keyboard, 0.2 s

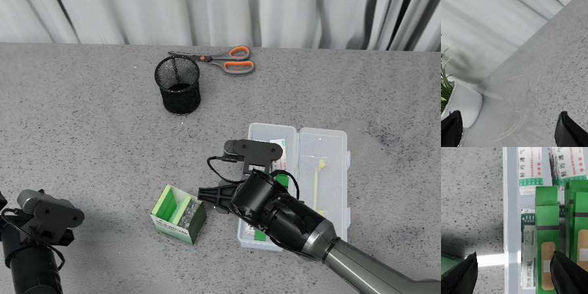R 29 778 288, -3 93 37, 99 7 -11, 57. L -334 670 264, -40 23 89, 57 82 5, 74. Camera 859, -2 89 45, 100 2 0

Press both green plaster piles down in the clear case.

R> d1 r1 x1
